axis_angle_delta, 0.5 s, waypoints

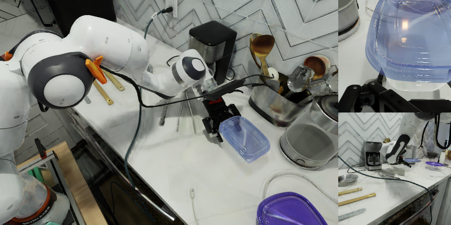R 656 -241 40, -7 -85 -52, -100 8 0, 85. Camera 237 -420 654, 38 51 -77, 80 -60 0

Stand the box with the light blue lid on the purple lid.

position: -5.1 -8.3 7.1; rotation: 0.00 0.07 1.00 4.2; gripper: 4.5
